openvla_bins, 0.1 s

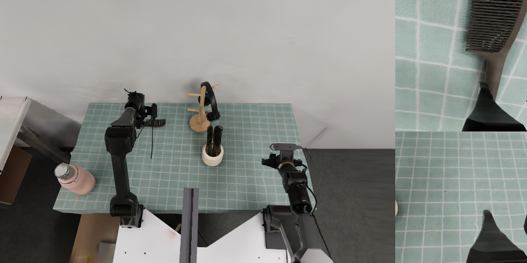R 322 97 919, 7 -26 96, 100 2 -6, 33. L -306 -51 1207, -15 43 89, 5 90 -43, 42. Camera 1099, 1 -47 -88

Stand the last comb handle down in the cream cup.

128 128 128 128 128 128 87 128 128 129 128 128 128 108
